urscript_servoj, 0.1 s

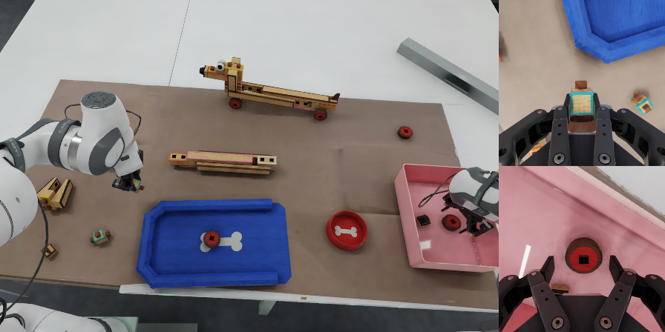R joints 12 -1 -45 -141 0 139 32, 406 -645 32, 0 1 -100, -88 -47 0, 77. L joints -13 -15 1 -140 3 120 90, 422 356 121, -8 5 -100, -98 20 8, 31. Camera 0 -1 975, 51 1 -86, 6 -100 2
servoj([0.2150, -0.0131, -0.7777, -2.4643, -0.0047, 2.4252, 0.5557]) # right
rq_move(30) # right
servoj([-0.2316, -0.2704, 0.0205, -2.4458, 0.0548, 2.1022, 1.5775]) # left
rq_move(164) # left

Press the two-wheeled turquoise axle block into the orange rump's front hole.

servoj([0.2152, 0.0087, -0.7790, -2.4736, 0.0018, 2.4576, 0.5492]) # right
rq_move(29) # right
servoj([-0.2695, -0.2676, -0.1000, -2.4412, 0.1619, 2.0284, 1.3575]) # left
rq_move(255) # left
